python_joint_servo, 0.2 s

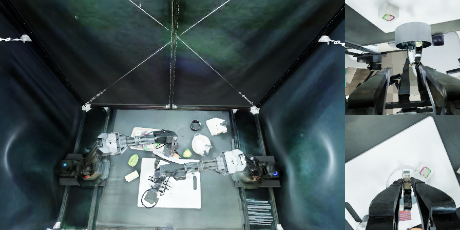R joints 6 31 -27 16 74 -59, -118 64 133, -29 14 -95, 45 89 0, 11. L joints 14 32 -16 -40 104 -57, -42 54 153, -71 29 -64, -35 -94 -3, 40. Camera -211 12 1240, 43 -2 -90, 1 -100 2
right.servo_j([0.105, 0.546, -0.465, 0.282, 1.299, -1.030])
right.gripper.move(0.011)
left.servo_j([0.244, 0.564, -0.286, -0.696, 1.815, -0.999])
left.gripper.move(0.040)

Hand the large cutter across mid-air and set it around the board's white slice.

right.servo_j([0.083, 0.579, -0.532, 0.309, 1.346, -1.105])
right.gripper.move(0.000)
left.servo_j([0.248, 0.560, -0.286, -0.703, 1.819, -0.995])
